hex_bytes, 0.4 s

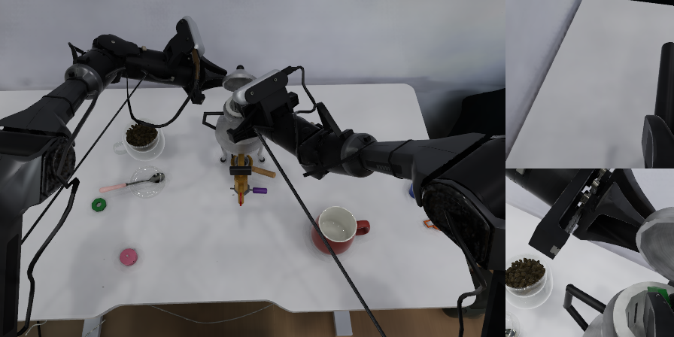R -15 577 465, -56 40 73, 80 0 61, 5. L -58 596 546, 83 50 26, 31 -1 -95, 9. Camera 850, 1 87 49, 100 -1 0

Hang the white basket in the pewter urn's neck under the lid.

7FB81680E7EF801811FFF800800800800800800E73
